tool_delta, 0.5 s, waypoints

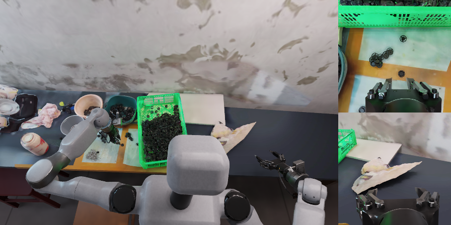R 497 1040 430, -27 57 78, 95 2 32, 88. L -322 1166 566, 14 99 2, 11 0 -99, 33. Camera 1205, -1 83 56, 100 1 0

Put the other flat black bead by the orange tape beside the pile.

L504505501500500501501
